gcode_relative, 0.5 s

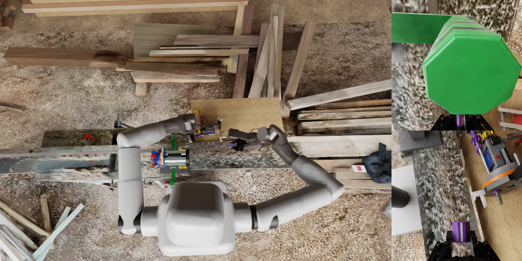R 363 -226 149, 6 48 -87, 98 -21 -5, 27. L 442 6 99, 3 -10 -99, 100 6 2, 11. Camera 55 -8 1349, 32 0 -95, -3 -100 -1

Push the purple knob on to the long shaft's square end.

T1 G91 G1 X74.3 Y-4.5 Z-25.4 A0.2 B-2.5 C13.9 S0.0
T2 G91 G1 X0.0 Y0.0 Z0.0 A0.0 B0.0 C0.0 S0.0
